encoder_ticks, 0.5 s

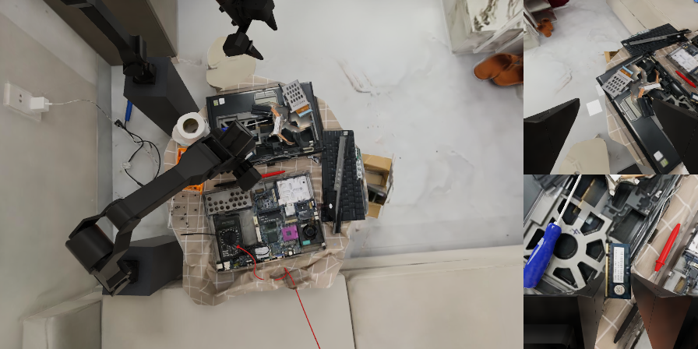R joints 46 118 88 -40 2 4, 328 23 58, 26 22 -94, 66 -75 0, 25. L joints 6 86 76 -43 18 22, 396 296 216, 60 -25 -76, -38 -93 0, 86. Camera 394 -145 849, 0 15 -99, 100 2 0
2574,3389,3051,1589,2068,2095,25,2113,3028,2914,1559,2247,2296,86

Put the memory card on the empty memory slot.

2377,3325,2943,1639,2037,2001,0,2099,3444,3222,1381,2308,2760,86
